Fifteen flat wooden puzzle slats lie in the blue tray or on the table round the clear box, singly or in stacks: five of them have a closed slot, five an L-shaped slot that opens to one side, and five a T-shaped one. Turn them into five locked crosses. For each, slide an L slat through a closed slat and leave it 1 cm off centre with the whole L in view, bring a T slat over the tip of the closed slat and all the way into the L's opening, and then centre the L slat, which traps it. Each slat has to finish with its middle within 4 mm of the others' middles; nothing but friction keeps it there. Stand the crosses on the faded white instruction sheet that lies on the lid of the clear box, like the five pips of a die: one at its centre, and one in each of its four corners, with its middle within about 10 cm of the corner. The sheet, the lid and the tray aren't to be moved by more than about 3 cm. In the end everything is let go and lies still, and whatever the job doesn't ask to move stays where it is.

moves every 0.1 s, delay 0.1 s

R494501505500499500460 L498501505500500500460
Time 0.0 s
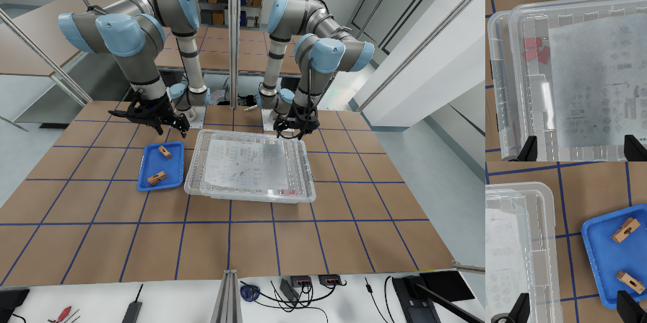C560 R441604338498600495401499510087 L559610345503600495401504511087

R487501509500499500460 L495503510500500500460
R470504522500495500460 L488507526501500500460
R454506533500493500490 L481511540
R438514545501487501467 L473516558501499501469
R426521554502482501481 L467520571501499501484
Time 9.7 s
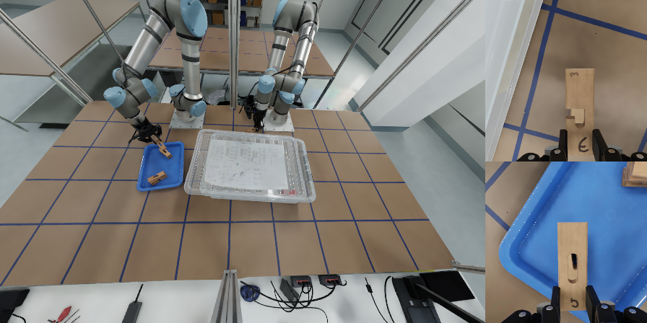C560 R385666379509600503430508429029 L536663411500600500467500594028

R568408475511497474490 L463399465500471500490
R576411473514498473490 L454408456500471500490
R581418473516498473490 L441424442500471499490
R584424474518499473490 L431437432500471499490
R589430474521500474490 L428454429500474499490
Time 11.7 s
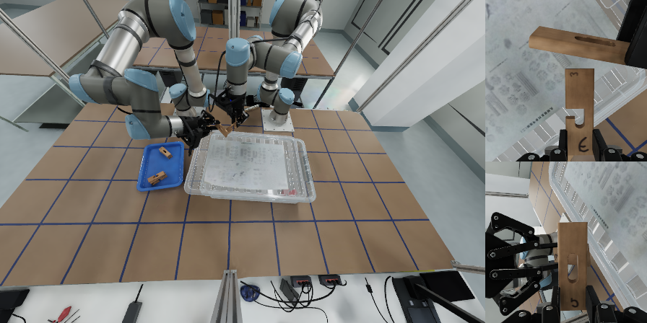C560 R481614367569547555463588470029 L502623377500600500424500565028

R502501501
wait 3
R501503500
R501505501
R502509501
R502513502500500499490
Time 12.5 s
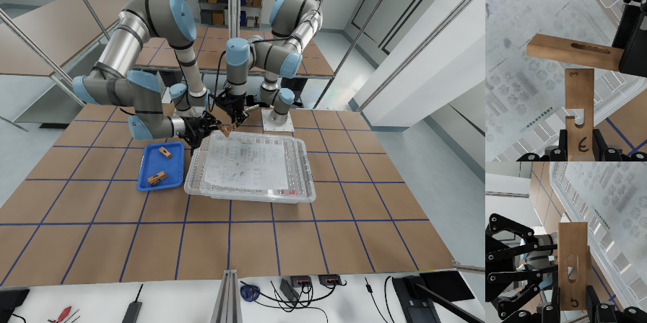C560 R482615368569547555464588471029 L502623377500600500424500565028

R502514502
R502514501
R502513502
R502512502
R503510502
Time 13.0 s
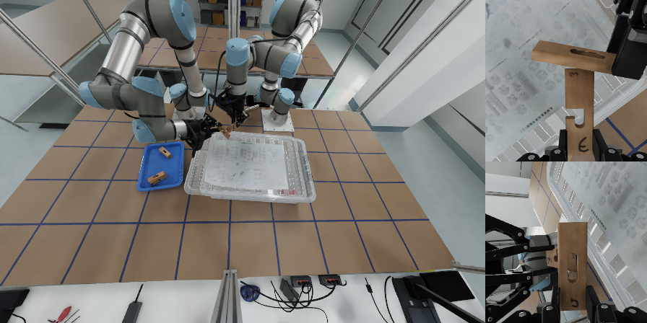C560 R483619368569546555464589471029 L502623377500600500424500565028

R503508502
R503506501
R502505500
R501505499
R501505498
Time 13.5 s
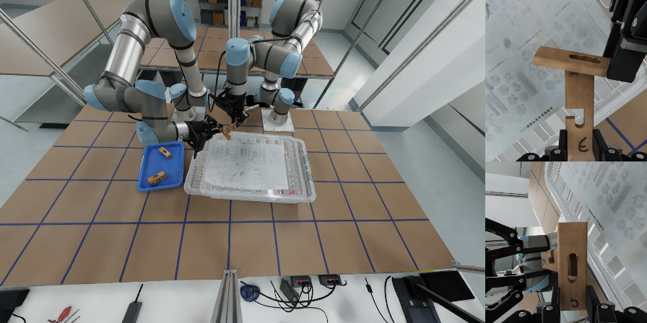C560 R484621369570546555464589471029 L502623377500600500424500565028

R501504498502499497490
R501504497504497494490
R501504497508495489490
R501503497512493486490
R501502497515491483490
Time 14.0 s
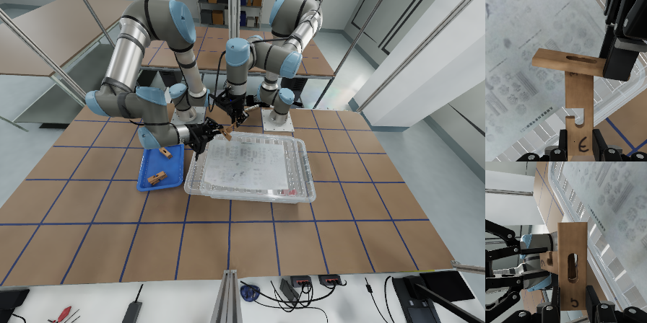C560 R484622368570541558469591473029 L502623377500600500424500565028

R500501498518490481490
R500500499519490480490
R501499500519489480490
R501498501517491483490
R501497502515492485490
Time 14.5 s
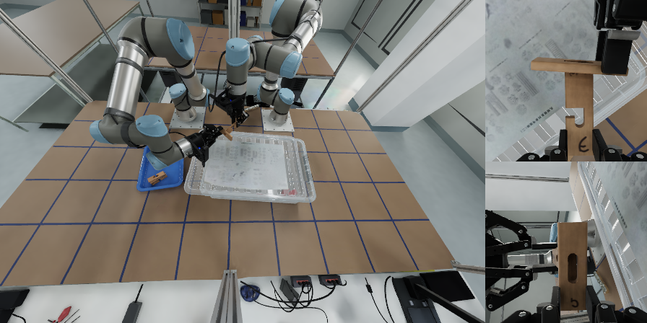C560 R485623368569516571489599488029 L502623377500600500424500565028

R501496502511494490490
R500496503508496493490
R500497502505497496490
R500498502503498497490
R500498501
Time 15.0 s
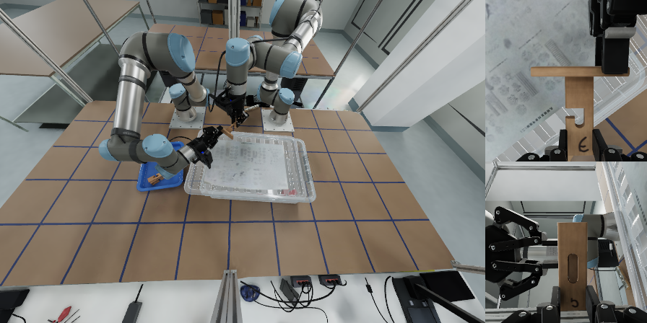C560 R485622369566500575500600499029 L501623377500600500424500565028

hold
hold
hold
hold
hold
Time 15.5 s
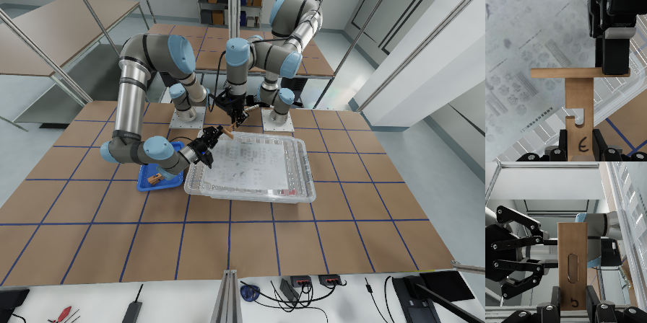C560 R485622369565499576502600500029 L502623377500600500424500565028

R500499501
R501500503
R504500506
R507500509
R510500512
R512500514
R513500514
R513500515
R511500512
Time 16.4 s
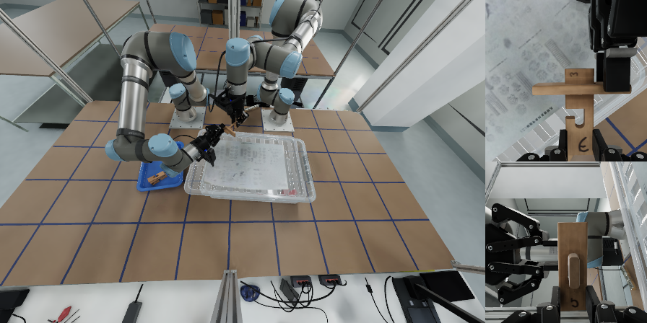C560 R488622372565498576502600501029 L502623377500600500424500565028

R509501510
R506501507499501501514
R504501504499501501514
R502500502500501501514
R501500501500500500514
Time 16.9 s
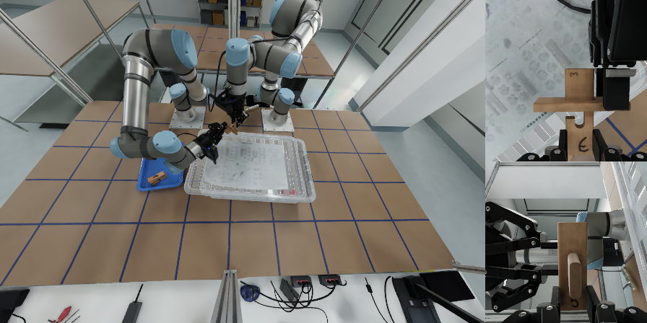C560 R490622375565499576501600500030 L502623377500600500424500565028

R501500500500500500512
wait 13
R497500499
R494500497
R486500493
R478500489
R462501481496500499500
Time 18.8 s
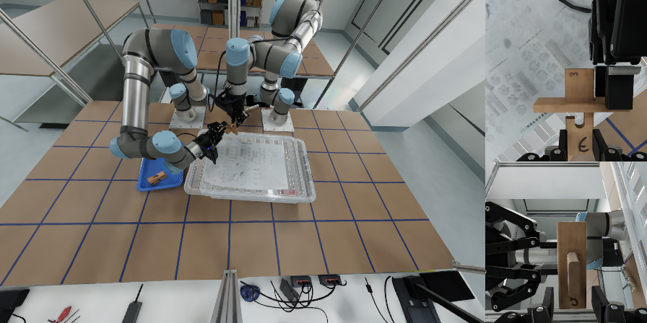C560 R489622375565499576501600500043 L502623377500600500424500565028

R448501474493499498500
R432504467484497495500
R421506462476496493500
R409509458465493491500
R401512455456491489500
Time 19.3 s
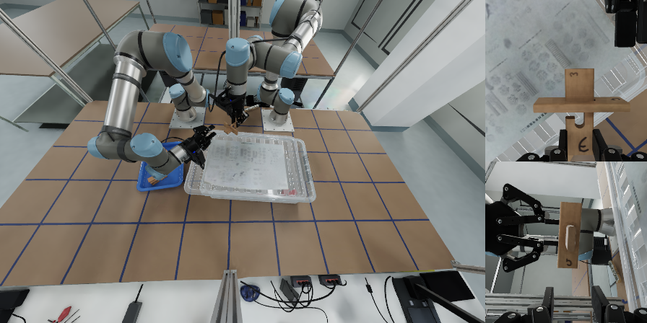C560 R473623367564505577505599489043 L502623377500600500424500565028

R398516455450488490500
R398518455445485491500
R396522455441482494500
R394525454438479496500
R396529454439477500500
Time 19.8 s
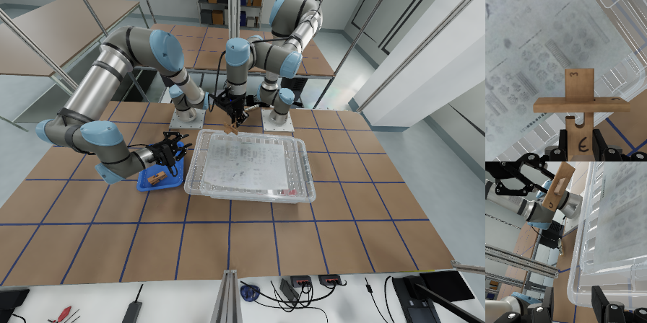C560 R444628353556539573519580443043 L502623377500600500424500565028

R397532455440476504500
R398539456442475509500
R399544456443474513500
R403550459448475517500
R408555461452476520500
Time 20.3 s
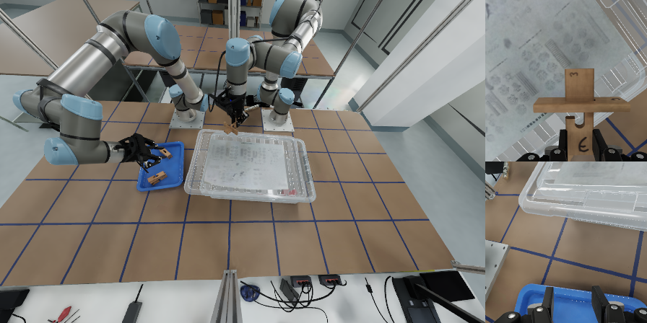C560 R413640340538580547536534413043 L502623377500600500424500565028

R416565465458478522500
R423575468462480524500
R438577475469484522500
R451577481475487520500
R466564488483492515500
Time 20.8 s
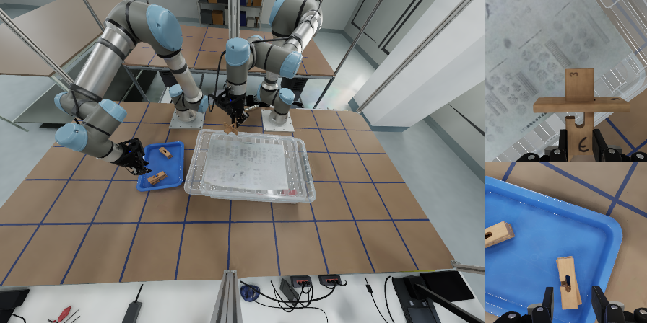C560 R389661329512599513552505415043 L502623377500600500424500565028

R477552492488494510500
R486536496493497506500
R492522498496498503500
R496512499
R497506500
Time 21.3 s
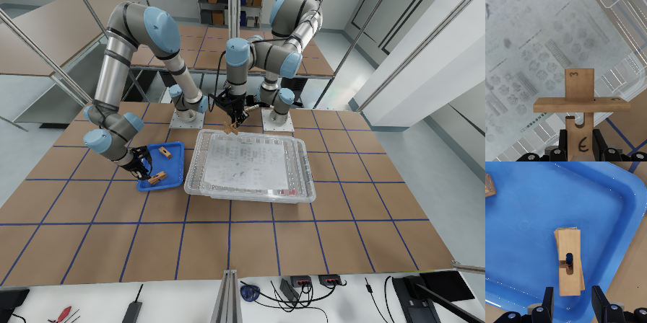C560 R382676327501600500557500418043 L502623377500600500424500565028

R498502500
hold
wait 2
R499504500
R499508500
R499518499
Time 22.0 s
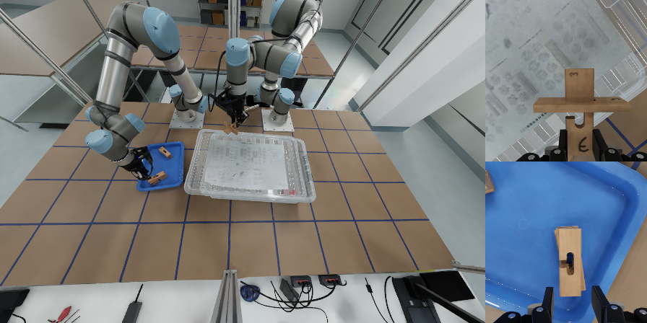C560 R382677326501600500557499418043 L502623377500600500424500565028

R499526499
R499529499
R499528499
R500524500
R500519500
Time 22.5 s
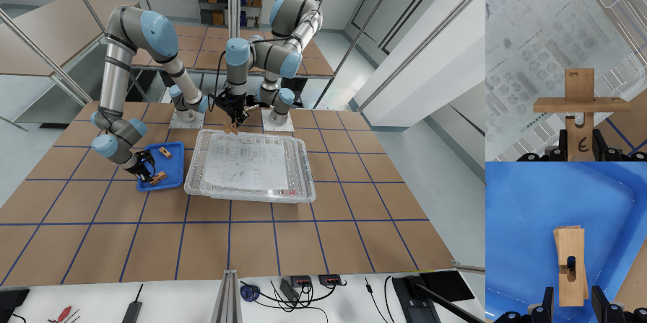C560 R382684326500600500557500418043 L502623377500600500424500565028

R500514500
R500510500
R500506500500500500492
R500504500500500500492
R500502500500500500460
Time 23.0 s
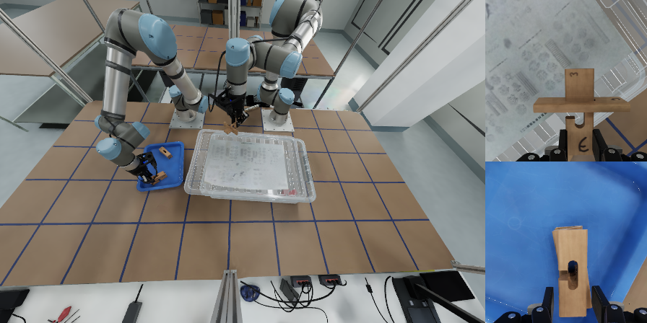C560 R382688326500600500557500418043 L502623377500600500424500565028

R500501500500500500460
R500501500500500500463
R500501500500500500465
R500500500500500500471
R500500500500500500471
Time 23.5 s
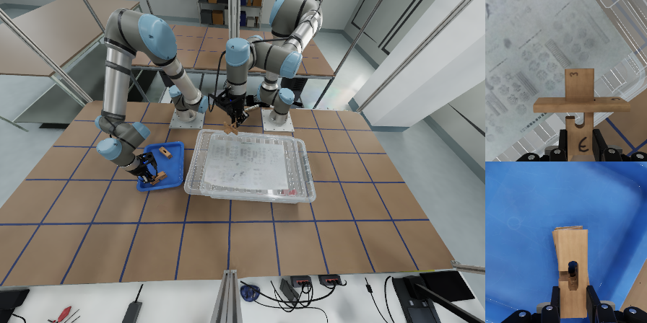C560 R382688326500600500557500418029 L502623377500600500424500565028

R500500500501500500471
hold
hold
hold
hold
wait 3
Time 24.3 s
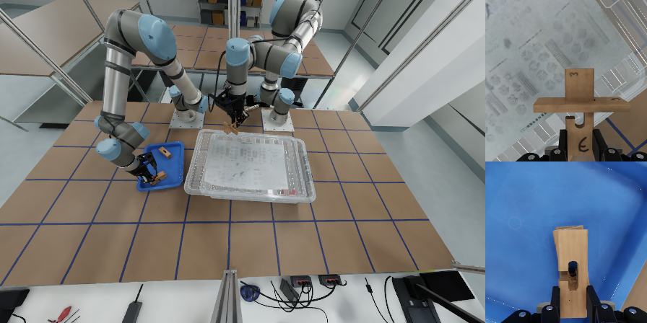C560 R382688326500600501557500418029 L502623377500600500424500565028

hold
R500496500 L500500499500503500490
R500492500 L501500499500506500490
R501479500 L502500497500513500490
R502466500 L503500496500518500490
R509446499502498498490 L504500494500528499490
R515429500504496496490 L505500492500535499490
R528418500507493493490 L505500490500544499490
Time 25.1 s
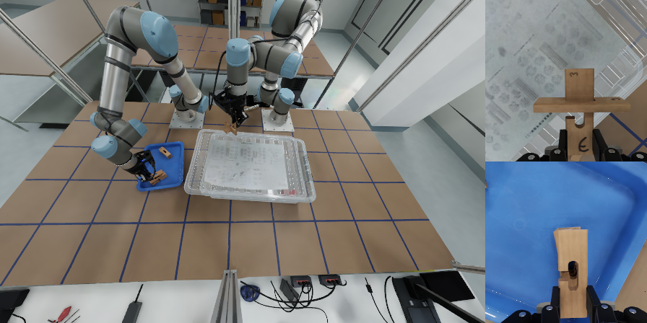C560 R382681326501600502558501418029 L502623376500600500434500575028

R539411502510490490490 L506500488500549499490
R554410503514487487490 L505500487500552499490
R566410505518485485490 L504499487500552499490
R575416507520484483490 L502499486501554499490
R581422509522483482490 L501499486501555499490
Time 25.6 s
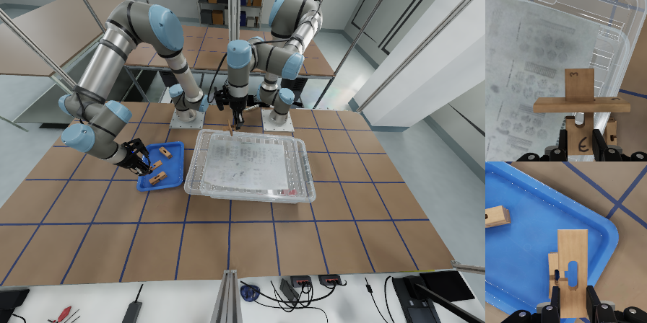C560 R395656327511598515566504425029 L503623373501600500479501598028

R588429512524483482490 L500500486501554499490
R593433514526483482490 L499500487501552500490
R596439516527484483490 L498500488500546500490
R597444518527484483490 L498500490500540500490
R600450523528485484490 L498500492500531500490
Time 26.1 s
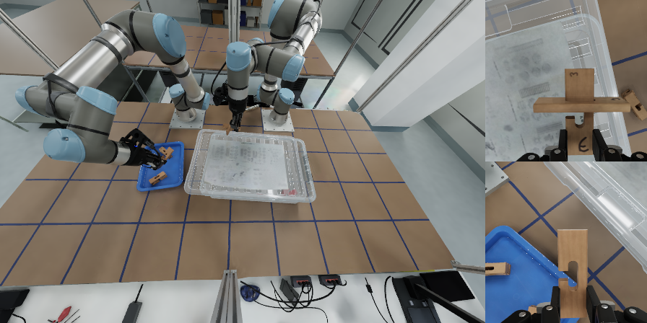C560 R422635330523588542579508440029 L503623369501600500533500594028

R603455526528486485490 L498500494500523500490
R603463532527487487490 L499500495500515500490
R601469536526488489490 L499500497500509500490
R598480545525490491490 L499500498500505500490
R596489553524491492490 L500499498
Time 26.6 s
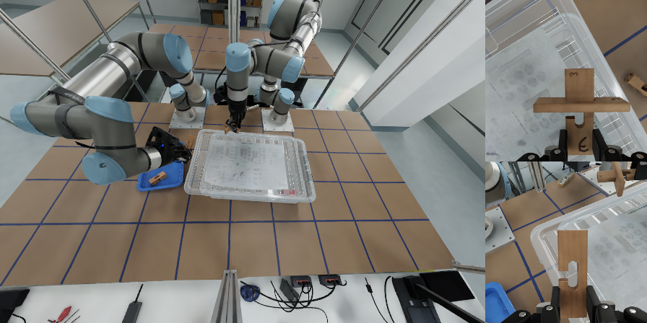C560 R452622338527568568589510455029 L503623368501600500554500584028

R584499558520493494490
R572507559517494495490
R553511552512496496490
R538513544508497498490
R523509530504498498490
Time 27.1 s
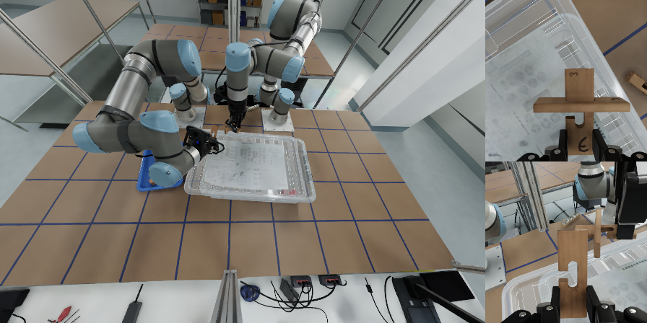C560 R476622354525551583592513464029 L503622367501600499555500583028

R513505519
R507503510
R504501505
R502500502
hold
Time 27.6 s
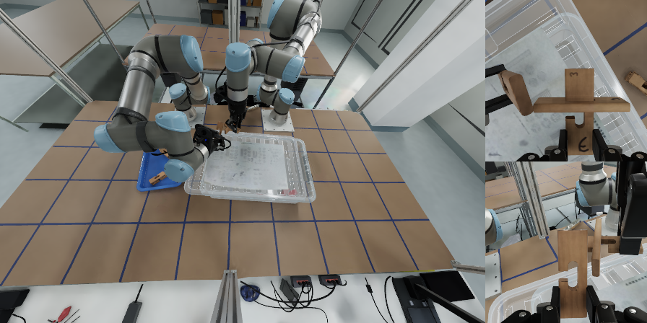C560 R481624360524548584593513466029 L503622367501600500555500583028

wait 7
R503500499
R506499498500500501490
R511499497500500502490
R516498496499500503490
R517499495
R516499495
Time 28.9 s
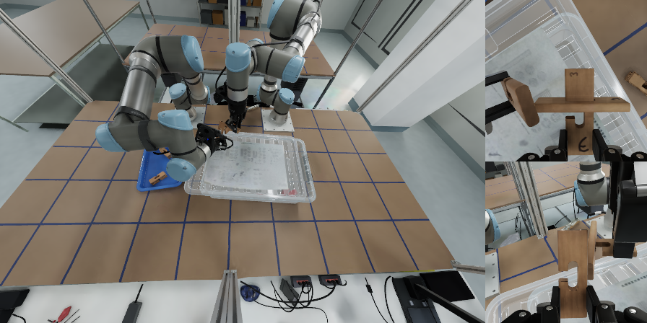C560 R483623360524549584593513466029 L503622367501600499555500583028

R515499497
R513500500
R510500502
R508501504
R504501504
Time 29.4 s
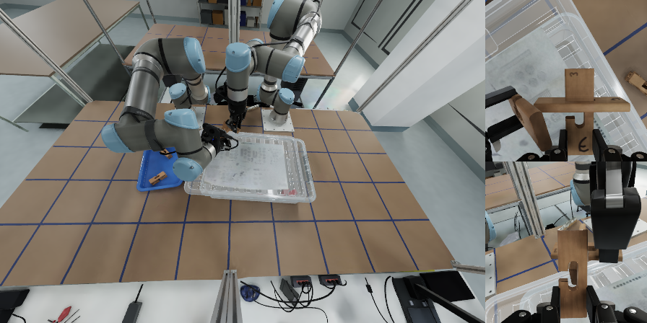C560 R487623360523550583593514466029 L503622367501600499555500583028

R502501504
R499501504
R498501504
R498502503500502500490
R498504502499503499490
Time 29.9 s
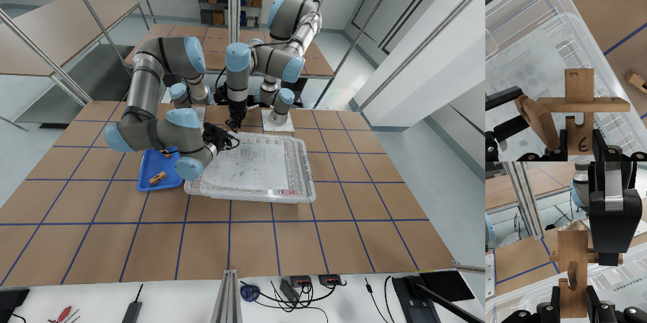C560 R488623361523550584593514466029 L503622367501600499555500583028

R498505501499506497490
R498506501499508496490
R499507501501510493490
R500508501502512491490
R501508501507513488490
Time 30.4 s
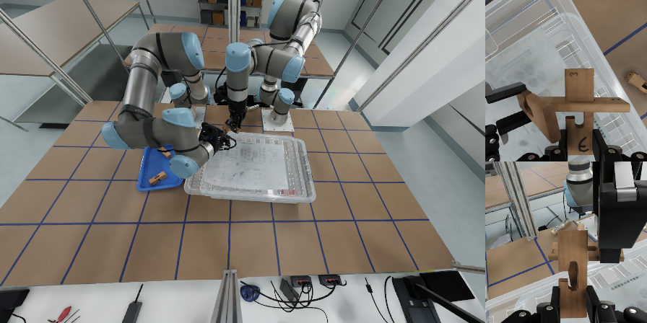C560 R487625361530549582591511460029 L503622367501600499555500583028

R502509501510514485490
R503508502515513483490
R503507503518512482490
R503506503521509483490
R503506503523507483490
